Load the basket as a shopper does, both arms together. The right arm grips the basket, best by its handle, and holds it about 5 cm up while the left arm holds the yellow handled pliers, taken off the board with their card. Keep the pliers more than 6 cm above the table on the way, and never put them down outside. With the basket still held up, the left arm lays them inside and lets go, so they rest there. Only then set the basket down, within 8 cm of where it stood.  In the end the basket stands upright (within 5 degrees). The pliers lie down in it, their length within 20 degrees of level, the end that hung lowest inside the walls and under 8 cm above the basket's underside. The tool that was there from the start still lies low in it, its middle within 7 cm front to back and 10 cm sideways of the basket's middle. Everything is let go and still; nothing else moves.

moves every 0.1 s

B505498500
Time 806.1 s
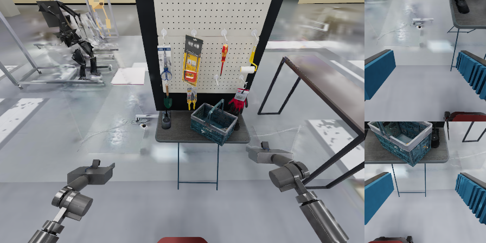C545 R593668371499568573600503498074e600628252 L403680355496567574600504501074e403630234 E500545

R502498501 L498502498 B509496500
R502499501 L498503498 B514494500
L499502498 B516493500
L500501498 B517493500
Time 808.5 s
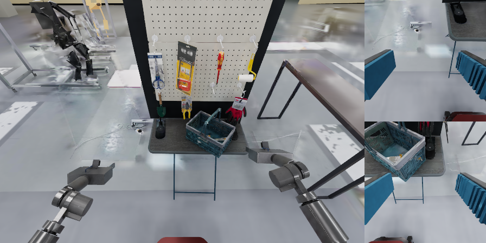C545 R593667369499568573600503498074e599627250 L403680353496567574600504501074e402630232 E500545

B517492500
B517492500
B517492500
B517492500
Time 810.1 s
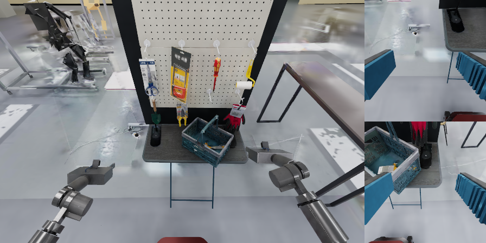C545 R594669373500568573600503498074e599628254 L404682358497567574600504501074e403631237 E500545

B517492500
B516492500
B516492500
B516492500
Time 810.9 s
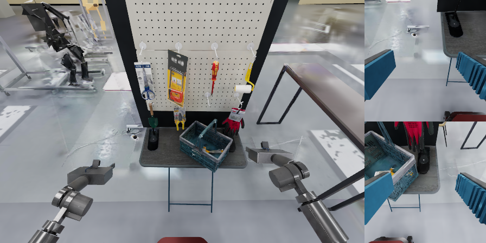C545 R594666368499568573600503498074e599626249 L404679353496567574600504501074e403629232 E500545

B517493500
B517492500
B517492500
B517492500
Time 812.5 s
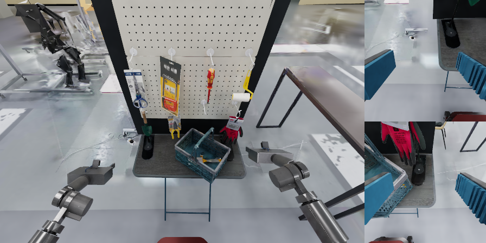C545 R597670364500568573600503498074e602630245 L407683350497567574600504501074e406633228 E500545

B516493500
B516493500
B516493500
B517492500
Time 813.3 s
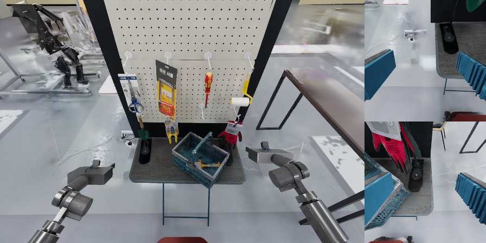C545 R592673364500568573600503498074e598633245 L402686350497567574600504500074e401636229 E500545

B517492500
B517493500
B517493500
B517493500
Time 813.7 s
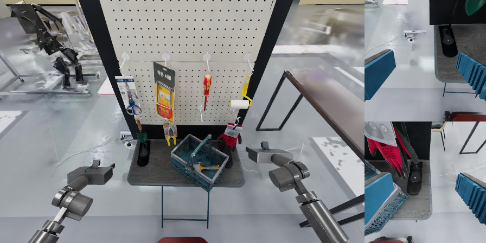C545 R593668367500568573600503498074e599628248 L403681353497567574600504501074e402631232 E500545

B516492500
B516492500
B516492500
B517492500
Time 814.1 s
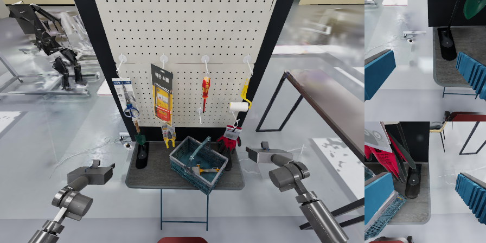C546 R594666366499568573600503498074e600626247 L404679350496567574600504501074e404629229 E500545

B517492500
B517492500
B517493500
B517493500
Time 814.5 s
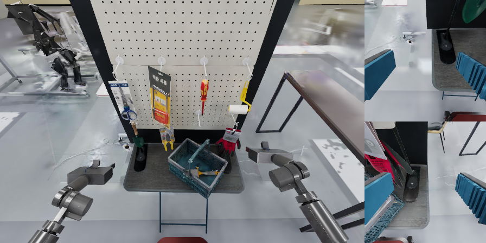C545 R596666373499568573600503498074e602626254 L406679357496567574600504501074e406629236 E500545

B517493500
B517492500
B512494500
B507496500
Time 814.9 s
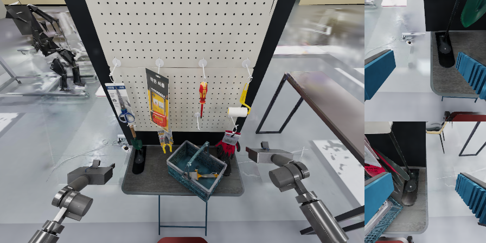C544 R593665368500568573600503497074e598625249 L403679354497567574600504500074e401628233 E500545

hold
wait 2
R497499500500500501500e500500500
R491498502501501504500e502499500
R484497504502502509500e505499500
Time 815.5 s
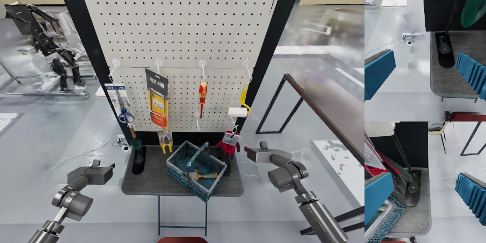C545 R589668368497567574600508497074e599628249 L402682351496567574600504501074e402631230 E500545

R476495504502502513500e507499500
R470495503502502517500e509498501
R464495502501502520500e510498500
R460496499500503522500e511497501
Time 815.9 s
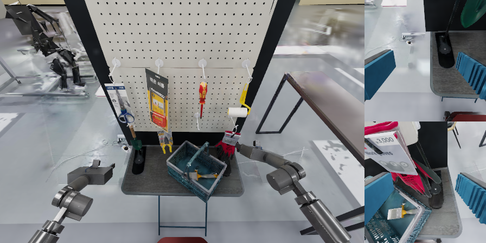C545 R578666369484564575595530494074e602628249 L402682351496567574600504501074e402631230 E500545

R458497496498503524500e512497500
R457498492496503525500e512496501
R458500488494504525500e513496501
R459502485492504525500e512496501
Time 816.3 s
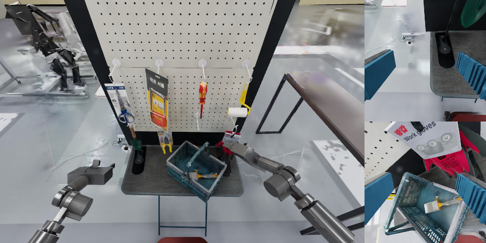C545 R557665365463558572573566484074e608626249 L402682351496567574600504501074e402631230 E500545

R463504483490504524500e511496501
R467505482489504522500e511496501
R471506482489504520500e510496500
R476506483490503518500e508497500
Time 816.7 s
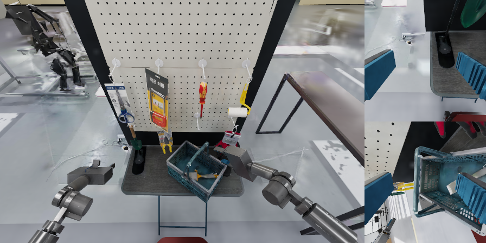C545 R543668357449555566547582468074e612625250 L402682351496567574600504501074e402631230 E500545

R482505485491503514500e507498499
R488503488493503510500e505498500
R493502493496501505500e503499500
R497501498e501499501
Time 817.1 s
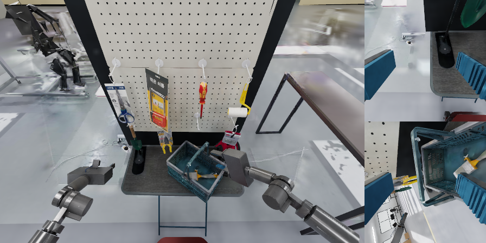C545 R539669353444554563536584459074e614624249 L402682351496567574600504501074e402631230 E500545

hold
hold
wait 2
R496503503505500505500 L505500500501502499500
R492506507510500509500 L511501501503505499500
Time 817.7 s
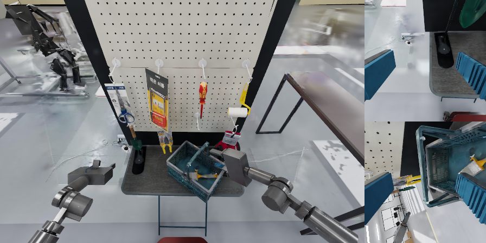C545 R537668354442550565533587462074e614624249 L402682351497567574600503501074e402631230 E500545

R493508505509500508500 L510502501503505499500
R493505506509500508500 L511502501503505499500
R492506508510500509500 L512501501503506499500
R493506508509501508500 L512501500503505499500
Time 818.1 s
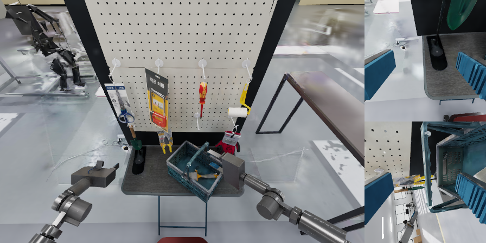C545 R534672357437531571520595476074e613623252 L408682352505562578600502492074e399631228 E500545

R492505507508500507500 L511501501503505499500
R490505507508498507500 L511502501503505499500
R490505508508497507500 L511502501503505499500
R490504508507498507500 L511501501502505499500
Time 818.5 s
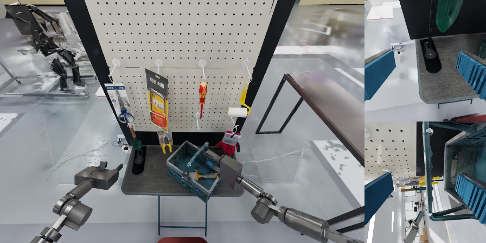C545 R531675360433516573510599487074e605622260 L413683353511559580599501485074e396631228 E500545

R489504508506496505500 L511501501502505499500
R488503507505494504500 L511501501503505499500
R488501507505494504500 L509501501503505499500
R491506506504495504500 L508503500502504499500
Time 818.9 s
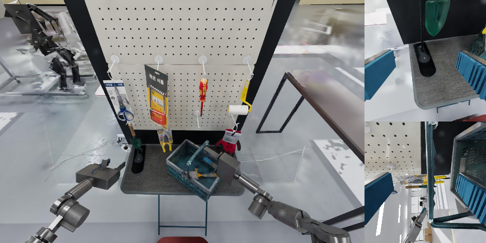C545 R528670365428507569504600493074e592618267 L417675356518555581598500478074e392627230 E500545

R491505504504496502500 L507503500501503500500
R492503505503497501500 L506503500501503500500
R494502506 L505503501502503499500
R495502505501499501500 L505503501
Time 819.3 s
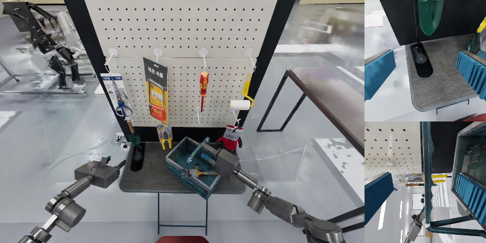C545 R527669363425504567502600497074e591621266 L421674352522554581597500474074e391630226 E500545

R494501504e502509504 L505501500501502500500
R495502504500499501500 L504502500
R495501504 L503501500501502500500
R496502503501499501500 L504501500
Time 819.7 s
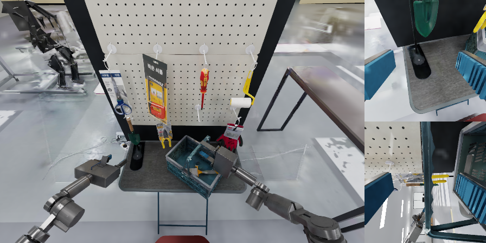C545 R524664371425503566501600497074e589618274 L422669358524552582596500471074e388628233 E500545

R497501503 L503501500501501499500
R497502503 L503502500
R497501503 L502501500501501500500
R497501502501499501500 L502501500
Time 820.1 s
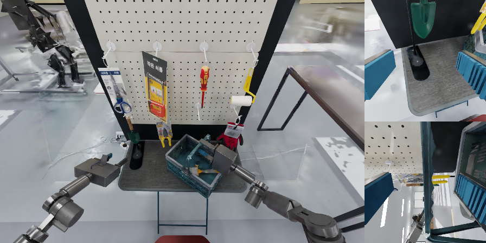C544 R519661371424501565500600498074e584617274 L420666358526551582595500470074e383627232 E500545

R497501502 L502501500500502500500
R497501502 L503501500
R498501502500499500500 L502501501501501500500
R498501503 L502501501
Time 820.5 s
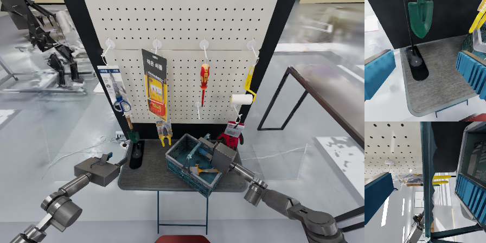C544 R518659372424500565500600499074e584616275 L420664358527551582595500468074e381626233 E500545

R497501503 L503502500501501500500
R497501502501499501500 L503501500
R497501502e499508501 L502500500500501500500e493507503
R498502502 L502502500500502499500e494503502
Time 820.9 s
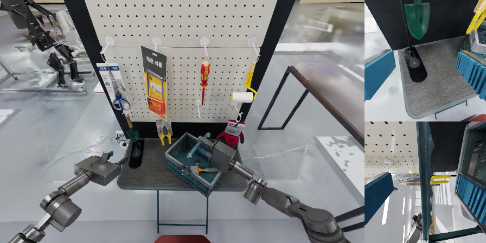C545 R521657367424500564499600499074e588615270 L427661352530550582594500466074e384626228 E500545

R498500501500499500460
R499500501500499500460
R500501500500500500460e498503497
R500501500500500500461e498504496
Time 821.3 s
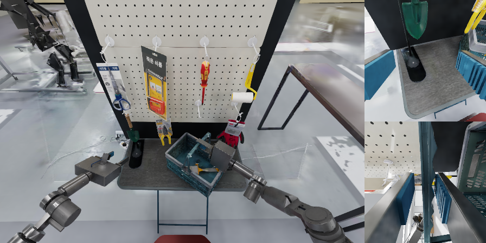C545 R521657367423500564500600499023e587614271 L427662352531550581594499465074e384626228 E500545

R500500500500500500477
R500499500500500501488
R500500500500500501488
R500500500500500500488
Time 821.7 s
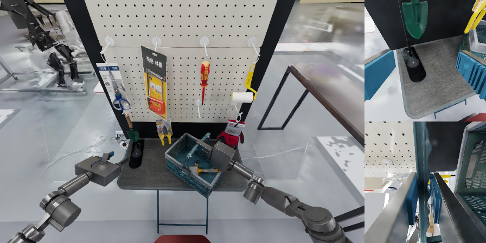C545 R521657367423500564500600499013e587614270 L427662352531550581594499465074e384626228 E500545

Re499504496
Re499504496
hold
hold
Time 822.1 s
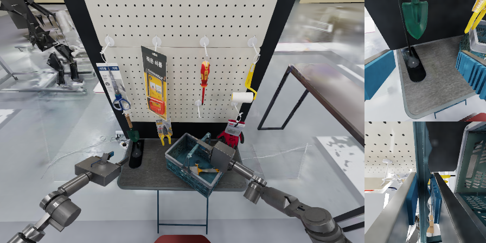C545 R521657367423500564500600499013e586615270 L427662352531550581594499465074e384626229 E500545

hold
R501498496500498500490 L506500502502502500500
R502495493501497500490 L511499505503504499500
R503494491501497499490 L513498505503505498500
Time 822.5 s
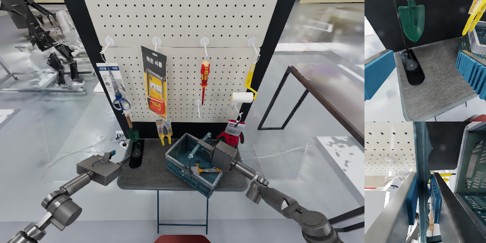C545 R522656365422500562500600500013e583616268 L430661353534547581592499462074e383625230 E500545

R501494489500496500490 L514498505504506498500
R501495490500496500490 L514499505504506498500
R502496492 L511499504503505498500
R502495491500497499490 L511499505503505498500
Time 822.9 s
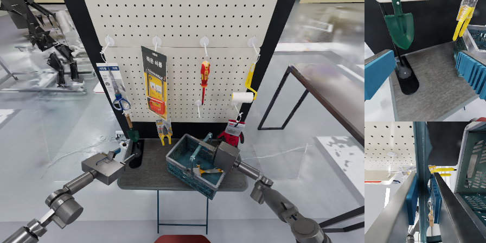C545 R523653362419500558500600500013e578617264 L435661355542541581589499454074e380624233 E500545

R502494488500495500490 L513499505503505498500
R503493488501495500490 L514499505504505498500
R504494489500496500490 L514499505504506498500
R504494489500495499490 L514498505504506498500
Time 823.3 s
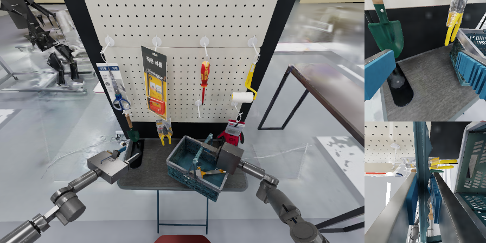C545 R524651357415500553500600500013e578618263 L440660357549536579585499448074e378623238 E500545

R504494489500496500490 L512498505503505499500
R504495489500496500490 L512499505503503499500
R504496489500496499490 L513500506503502498500
R504495489500496500490 L514500506503501498500
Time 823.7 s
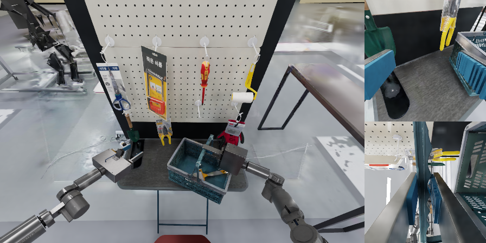C545 R526648352412500547500600500013e578619262 L446660360554531578582500443074e379622242 E500545

R504495490500496500490 L514499506504501498500
R504495490499496500490 L514499505504501498500
R504495489500496500490 L513499505503501498500
R504496489500496500490 L513500506503502498500
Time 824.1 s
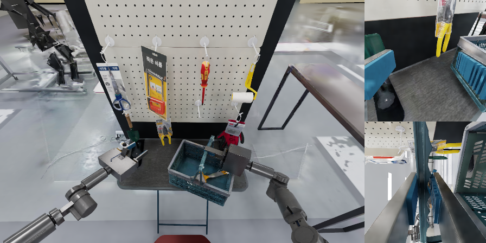C545 R527645348409499542499600500013e578619261 L450660362555526579582500442074e383624244 E500545

R504498492500496499490 L513501506503500499500
R503499493500497499490 L512501506503498499500
R503498493500497500490 L513502506502498498500
R504499493500497500490 L512502507502498498500
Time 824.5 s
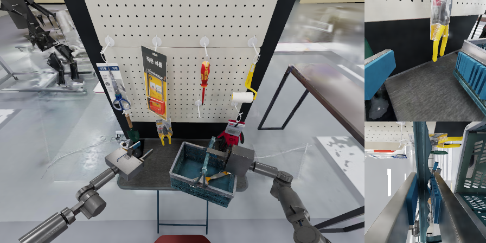C545 R528644345407500537500600500013e580620261 L456661364555522580582501443074e390626245 E500545

R504499493500497500490 L513501507503498498500
R503499493500497500490 L512502506503497498500
R503499494500497500490 L512502506503497498500
R504500494 L513503506503496498500
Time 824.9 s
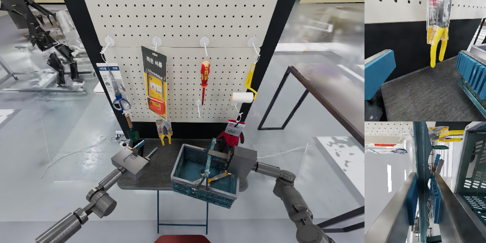C545 R529644342405499532500600501013e582620262 L461662367553517583584501446074e400628245 E500545

R504501494500498499490 L513503506502496498500
R504501494499497500490 L513503505502496498500
R504500495500497500490 L512504506503496498500
R504501495 L512504506503496498500
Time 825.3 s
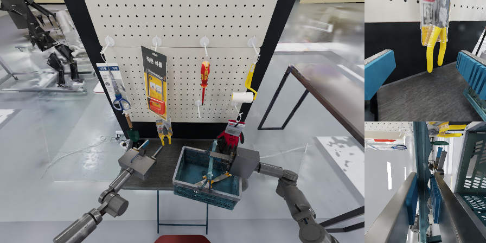C545 R531644339404500529500600500013e584620262 L466663369548512587587501452074e411628246 E500545

R503501495500498500490 L512502505502496498500
R502501497 L508501503501497499500
R503500498500499499490 L506502502501496499500
R503500497500498499490 L507503503502494499500
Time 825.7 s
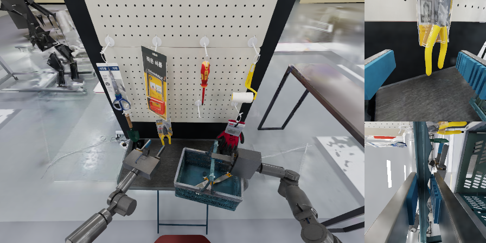C545 R532644338403500526500600500013e585619262 L470665371542509590591501458074e421627247 E500545

R503501496 L508503503502494499500
R504501497 L508502502501495499500
R503500497500499500490 L506503502501495499500
R503500497 L506503502501495499500
